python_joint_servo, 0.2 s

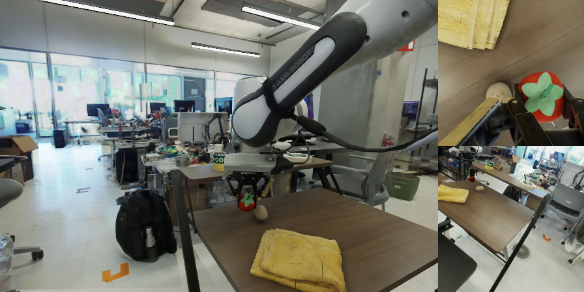R joints 27 67 -13 -65 5 136 48, 747 225 70, 13 -10 -99, 48 88 -2, 40. Camera 246 542 332, 90 -40 -16, -41 -91 2
arm.servo_j([0.472, 1.168, -0.229, -1.136, 0.083, 2.378, 0.831])
arm.gripper.move(0.040)

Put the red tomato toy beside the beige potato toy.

arm.servo_j([0.446, 1.257, -0.182, -1.031, 0.066, 2.412, 0.684])
arm.gripper.move(0.000)
